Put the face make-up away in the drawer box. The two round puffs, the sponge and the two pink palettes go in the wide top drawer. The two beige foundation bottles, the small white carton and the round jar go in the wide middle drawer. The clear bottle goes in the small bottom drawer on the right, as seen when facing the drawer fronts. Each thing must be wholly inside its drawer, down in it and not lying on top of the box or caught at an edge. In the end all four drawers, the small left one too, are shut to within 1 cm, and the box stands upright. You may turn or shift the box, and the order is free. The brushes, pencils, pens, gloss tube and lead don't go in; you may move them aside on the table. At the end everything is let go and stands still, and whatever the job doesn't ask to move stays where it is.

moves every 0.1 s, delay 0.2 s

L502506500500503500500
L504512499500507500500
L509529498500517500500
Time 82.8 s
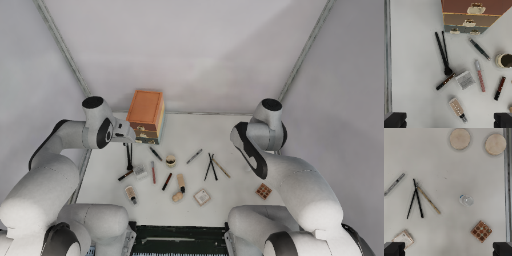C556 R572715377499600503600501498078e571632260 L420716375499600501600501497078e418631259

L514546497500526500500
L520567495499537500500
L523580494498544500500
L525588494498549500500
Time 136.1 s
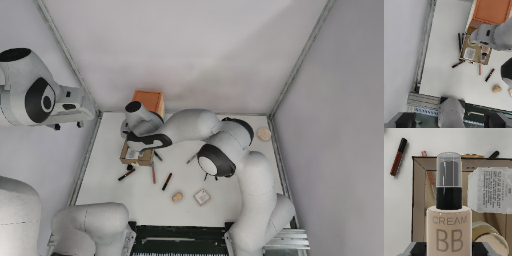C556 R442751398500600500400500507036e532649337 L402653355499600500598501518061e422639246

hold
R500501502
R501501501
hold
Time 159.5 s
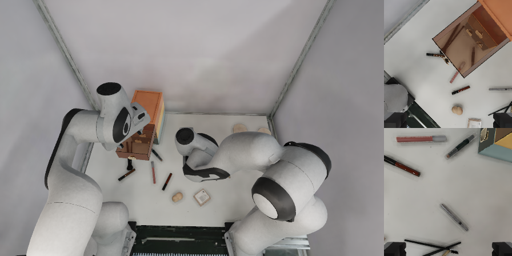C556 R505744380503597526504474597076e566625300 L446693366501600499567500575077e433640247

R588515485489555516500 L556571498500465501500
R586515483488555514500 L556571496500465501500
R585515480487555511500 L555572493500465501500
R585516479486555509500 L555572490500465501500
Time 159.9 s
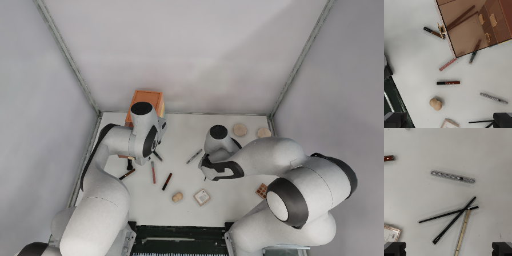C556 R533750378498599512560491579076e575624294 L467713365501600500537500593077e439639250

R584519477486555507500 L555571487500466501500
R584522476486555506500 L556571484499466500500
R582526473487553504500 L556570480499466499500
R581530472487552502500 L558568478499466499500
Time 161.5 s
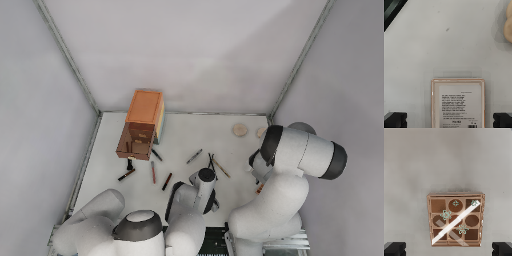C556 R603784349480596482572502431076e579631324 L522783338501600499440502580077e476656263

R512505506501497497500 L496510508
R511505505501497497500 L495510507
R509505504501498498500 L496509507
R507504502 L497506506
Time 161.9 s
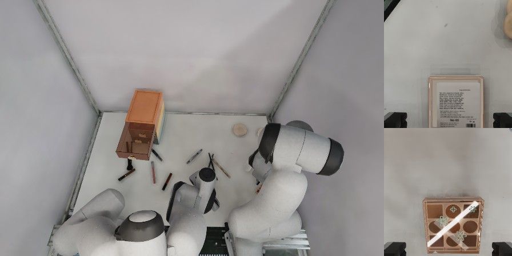C556 R605785349482597482573501432076e579632327 L522785339501600499439501579077e477658263

R504503501 L499504504
R502501500 L500501501
hold
hold
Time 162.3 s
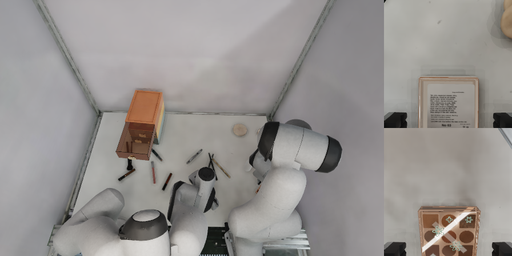C556 R607786350484597482574500433076e579633329 L521787340500600500439500579077e479659264

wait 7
R498503499
R497507498
R496512497
R497518495
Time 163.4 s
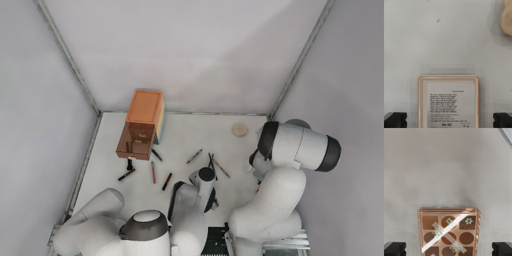C556 R606787350483597483574501432076e579634330 L522787340500600500439500579077e479660264

R499520493
R500520494
R502516497
R503511499
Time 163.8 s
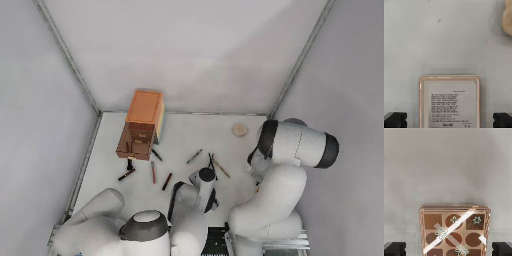C556 R604790349483597484573502432076e579635333 L522787340500600500439500579077e479659263

R503508501
R503506501
R503505501
R503505500
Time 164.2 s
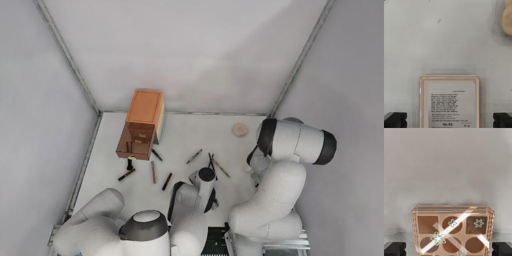C556 R604792349483597483573501432076e580637336 L522786340500600500439500579077e479659263

R503504500
R502504500
R501502500
hold
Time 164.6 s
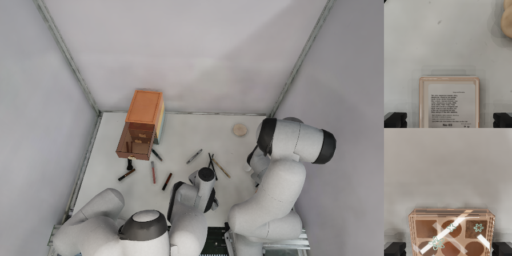C556 R605793349483597483574501432076e580638337 L521786340500600500439500579077e478659264

hold
hold
hold
R499499500500501500495
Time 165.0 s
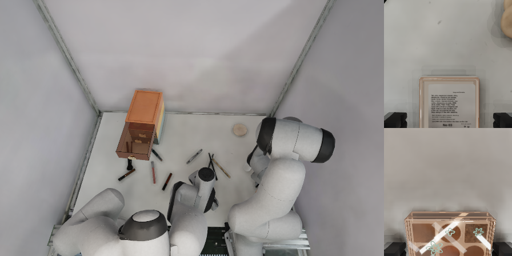C556 R605793349483597482574500433076e581638338 L521786340500600500439500579077e478659264

R499498500500501500495
R499498500500501500495
R499498500500501500495
R499498500500501500495
R499498500500501500495
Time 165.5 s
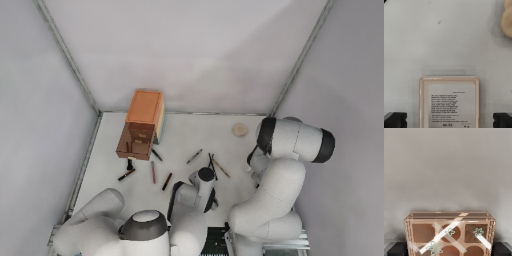C556 R605793349483597482574500433063e581638338 L521786340500600500439500579077e478659264

R499498500500501500495
R499498500500501500495
R500492501500500500508
R501486502
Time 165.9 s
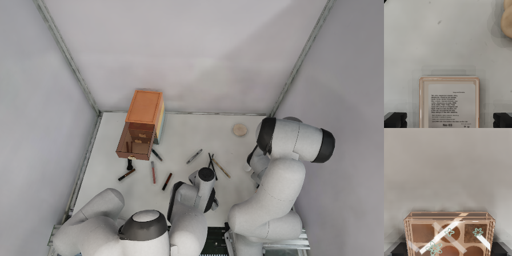C556 R605793349483597482574500432063e580638338 L521786340500600500439500579077e478659264

R498468506
R493453508
R471440513502497502500
R449432516504496502500
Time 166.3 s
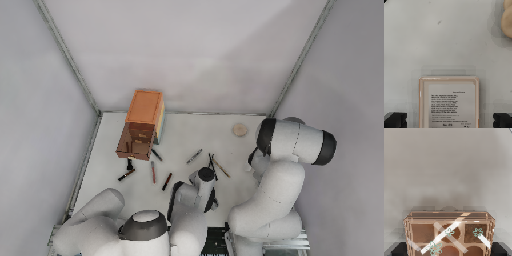C556 R609788351486597481574497433063e580634329 L521786340500600500439500579077e478659264

R425438518506495503500
R413445520507494503500
R408455521506492503500
R409464521505491501500
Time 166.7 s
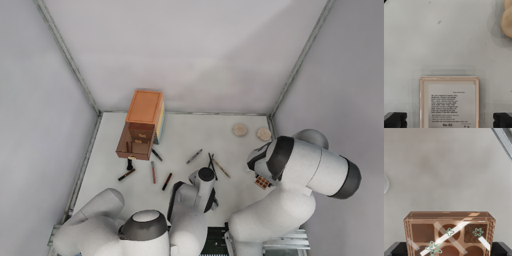C556 R594770358487598483577499436063e580626306 L521786340500600500439500579077e478659264

R413470521503490500500
R415474521502491499500
R417475523502491499500
R418474526502491499500
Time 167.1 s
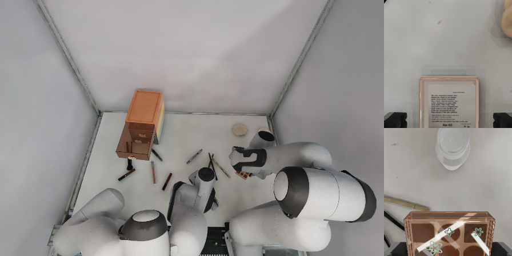C556 R570761365487598487582503443063e580625292 L521786340500600500439500579077e478659264

R418474529501491499500
R418474530501491498500
R418477531500491498500
R417479532500491497500
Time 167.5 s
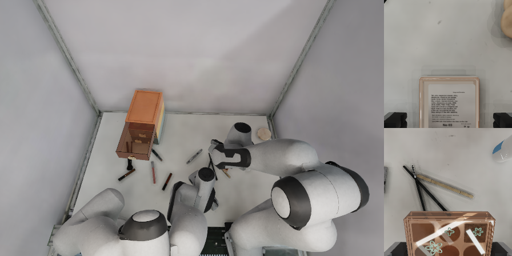C556 R542751373488599492588506453063e577625293 L521786340500600500439500579077e478659264

R417481533499491497500
R416483534499491496500
R416483534499491496500
R415484535500492496500
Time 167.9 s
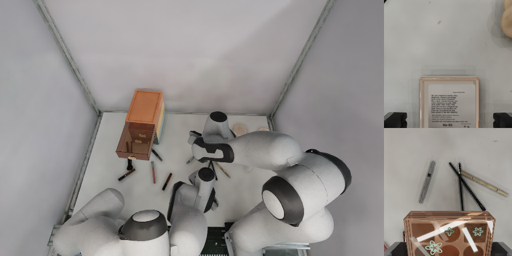C556 R517742381490599494592507462063e570625299 L521786340500600500439500579077e478659264

R415484536500492496500
R415484536500491495500
R415484537500491495500
R415485539501490494500
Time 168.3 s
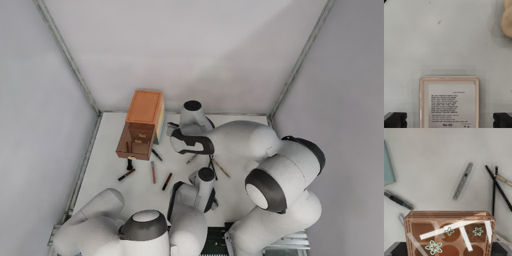C556 R492734389491600496595507470063e559627308 L521786340500600500439500579077e478659264

R414489540501490494500
R413494541501491494500
R411500541502491494500
R410505542502491494500
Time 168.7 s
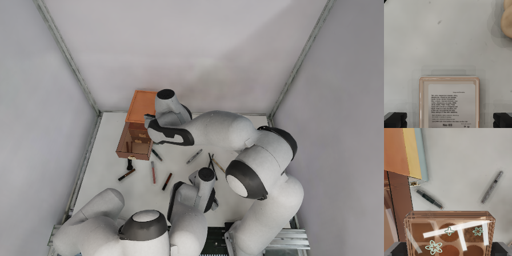C556 R471728396493600497597506478063e549631317 L521786340500600500439500579077e478659264

R418510539502492494500
R426514536501493495500
R447518529501495495500
R465520523501497496500
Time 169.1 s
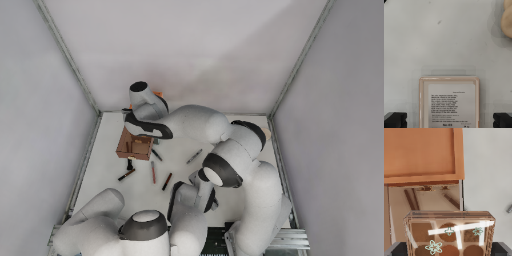C556 R446727404496600499599504487063e534641327 L521786340500600500439500579077e478659264

R481515517501498497500
R491508512501499497500
R496502508501499497500
R498499506
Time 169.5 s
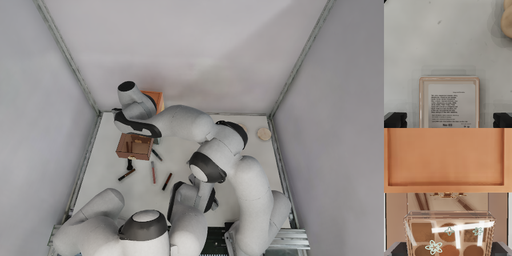C556 R436732409498600499600502491063e526651333 L521786340500600500439500579077e478659264

R498500505
R499501505
R498502504
R498503503
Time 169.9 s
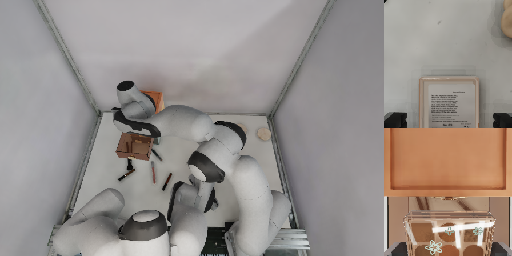C556 R436732410499600500600501491063e525652334 L521786340500600500439500579077e478659264

R498503501
hold
hold
hold
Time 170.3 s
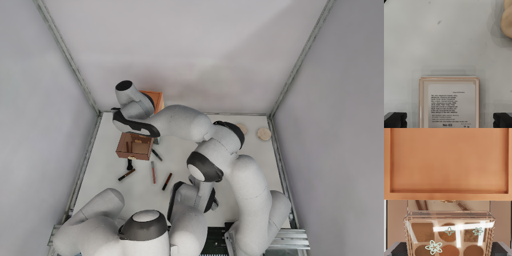C556 R435733411500600500600500492063e524653335 L521786340500600500439500579077e478659263

R501498499
R501498499
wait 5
R502506499 L501505500
R503513500 L501510500
R503524500 L501516500
R503534500 L501521499
R501541501 L502523500
R500544502 L502522502
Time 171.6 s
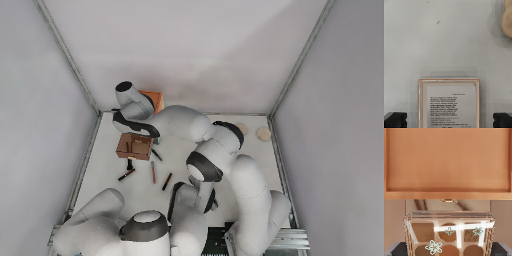C556 R435736411501600499600499492063e523655336 L521788340499600500439499579077e479661263

R500540503 L502517503
R500534503 L503511503
R500522503 L503507502
R500513503 L504505501
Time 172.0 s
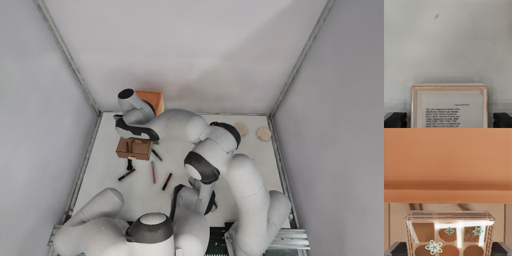C556 R435747410502600499600498492063e522657337 L520792340498600500439498579077e481664263

R500506503 L504505500
R501504503 L503505500
R501504503 L502504501
R501504502 L501503501
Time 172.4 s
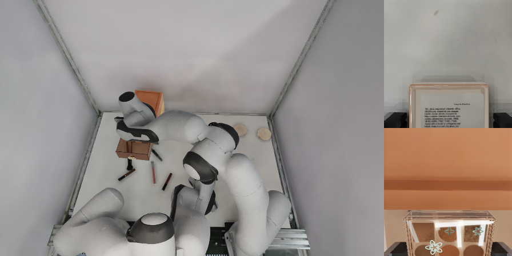C556 R435749410502600499600498492063e521659338 L521793340499600500439499579077e482664263

R502504502
R502503501
R502502501
hold
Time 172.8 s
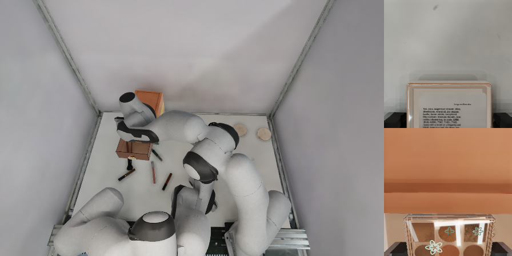C556 R435750411500600500600500492063e521659338 L521794340500600499439500579077e483665264

hold
hold
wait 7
R501499499499500500514 L500500500501500500495
R501499499499500500512 L500499500501500500495
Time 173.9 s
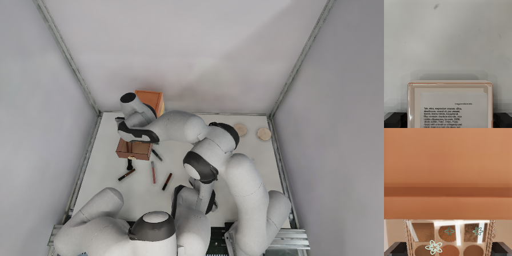C556 R435751411500600500600500491063e521659338 L521794340500600499439500579077e483665264

R501499499499500500507 L500499499500500500495
L500500499500500500495
R501494499 L500500499500500500495
R501487499 L500500499500500500495
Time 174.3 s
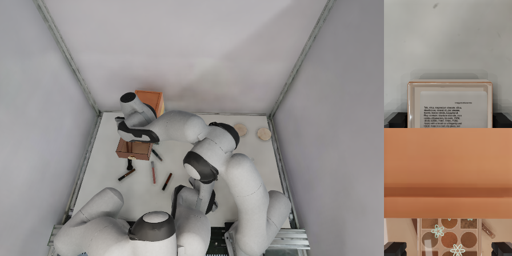C556 R435750411500600500600500491075e521658338 L522794340500600500439500579069e483665264

R501468499 L500500499500500500495
R501451499 L499500499500500500495
R506446500 L499500499500500500508
R510448502
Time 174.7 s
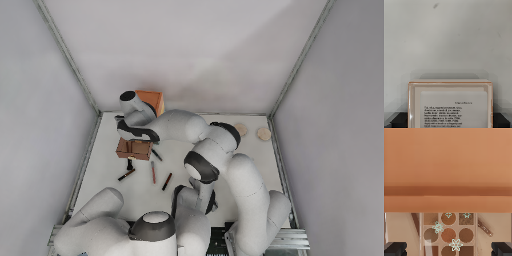C556 R436744411500600501600500491075e523656337 L522794340500600500439500579067e483665264

R530467507
R547484511
R570498514498498500500 L499492500
R584504515498497500500 L499485500
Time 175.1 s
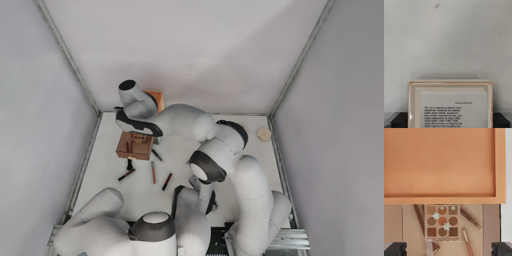C556 R440731413500600501600500490075e527650334 L522794340500600500439500579067e482665264

R591508515499496501500 L492466504500505501500
R592510513499496502500 L486448507500509501500
R589516510499496503500 L467436514498522501500
R586521509499496503500 L450431518495534501500
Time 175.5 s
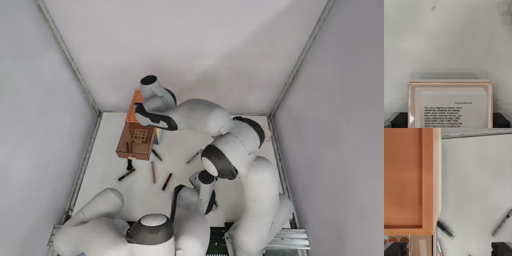C556 R465732420502600500600498491075e537643333 L522790342500600503441497581067e480663262

R583527509500497503500 L434433522492542501500
R581530510500497503500 L426436522490546501500
R580532511500497503500 L424440520489548501500
R579532513500496503500 L425445518489550501500
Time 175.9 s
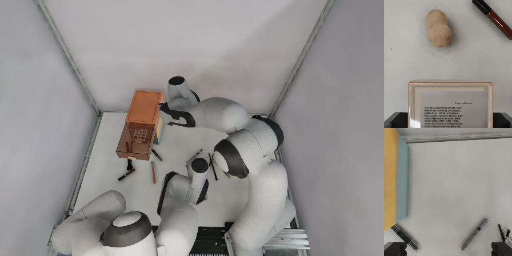C556 R496740426503600500600497493075e548638332 L507766354498600510478490597067e467649262

R579531515500496503500 L427450516489551501500
R578531516500497503500 L429452518491551501500
R578531517500497503500 L430453521493551502500
R577533519500497503500 L429451524495552503500
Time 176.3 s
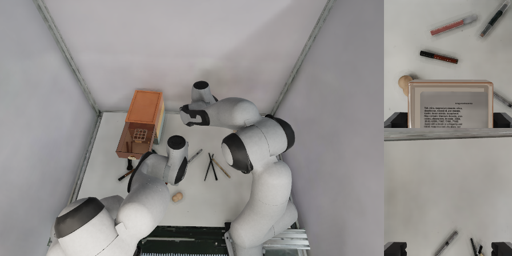C556 R523750430502600499600498495075e554638335 L486746364501600505529495596067e451636266

R577536522501497503500 L423461529496555504500
R577538524501497502500 L418471533497559504500
R577540525501496502500 L414485535496561504500
R577540526501496502500 L413495536495563504500
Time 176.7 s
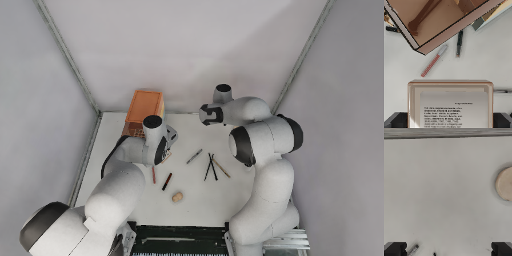C556 R549758435501600499600499497075e561639339 L465731375502600505576495565067e441632266

R573542528501497502500 L420505534494557503500
R570543530501497502500 L429511533494551503500
R556550529501497501500 L450517527494536502500
R543556528501497501500 L469522519495523501500
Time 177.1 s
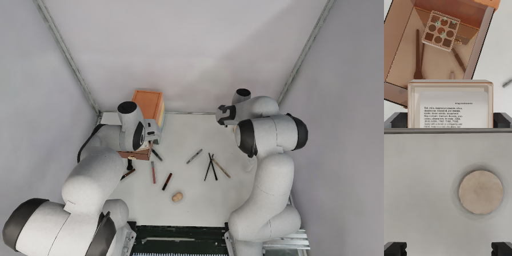C556 R571767438501600499600499498075e566644346 L444727384501600505598498518067e436629272

R522552524501497501500 L484520512495513501500
R507545521 L490516507496507501500
R498530519501498502500 L491511505496504502500
R495517517502499502500 L491509504497502502500
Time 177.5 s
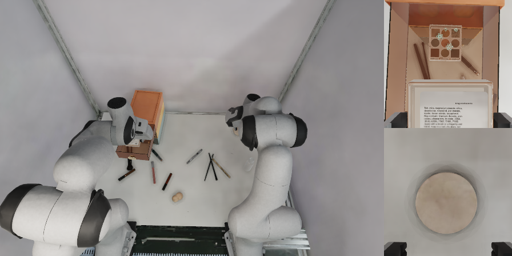C556 R586782441502600498600498500075e571652354 L436730389502600503600499493067e432626280

R496508516502499502500 L490509503497501502500
R498505514502499502500 L490509502497501502500
R499505513 L491508502497500501500
R499505512 L494506503
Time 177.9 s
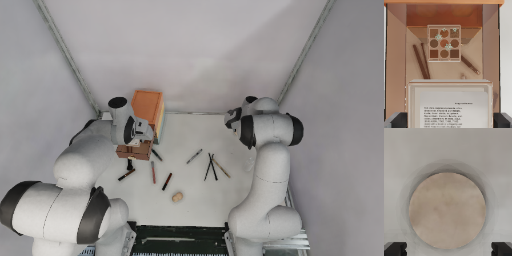C556 R585785442502600498600498500075e571655357 L435731389501600502600499491067e432626282

R499506510 L497503502
R500506507
R500505504
R500502502
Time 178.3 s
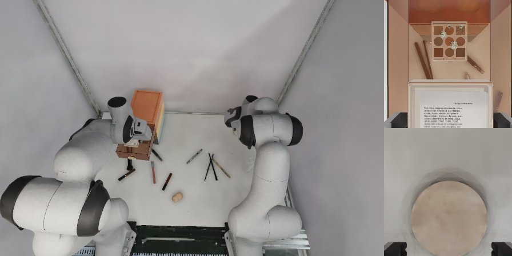C556 R584785445500600500600500501075e571657358 L433733390500600499600500491067e431625285

hold
R500498500
R500498499
R500498499
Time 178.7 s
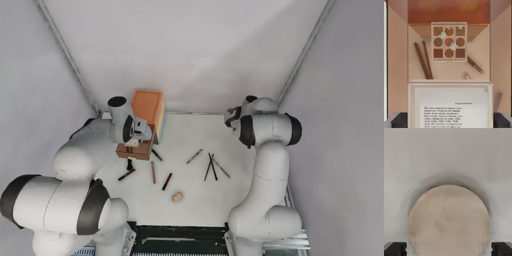C556 R584786445500600500600500501075e572658359 L433733390500600500600500491067e431625285

R500498498
R500498498
R500498498
R500498498
R500498498
R500498498 L500501498
R500498498 L500501498
R500498498 L500501498
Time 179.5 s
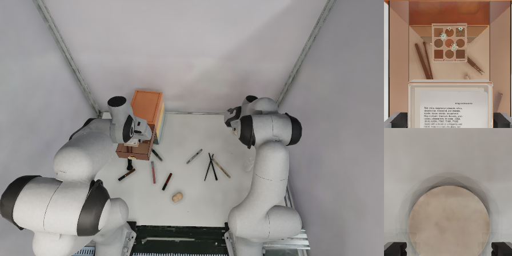C556 R585786446500600500600500501075e572658359 L433732390500600500600500491067e431625285

R500503497 L501508499
R500508496 L501514500
R500515496 L501525501
R500520497 L502534503
R500522499 L503541504
R500523500 L503544505
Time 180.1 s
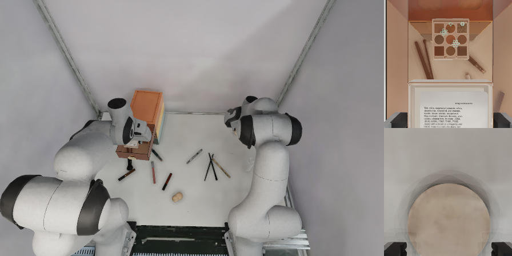C556 R585788445500600500600500501075e572658360 L433736389500600500600500491067e430625287

R500518501 L503540506
R500513503 L502536506
R500509504 L502525507
R500507504 L502516507
